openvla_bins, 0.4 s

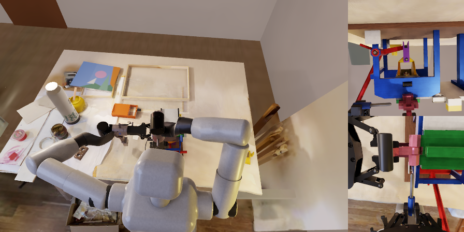R -76 170 1079, -3 54 84, 100 -2 4, 11. L -110 82 1127, 99 5 12, -3 -82 57, 10. Camera 1152, 3 -57 -82

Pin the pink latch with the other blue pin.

128 122 132 130 129 128 0 128 128 128 128 128 128 0
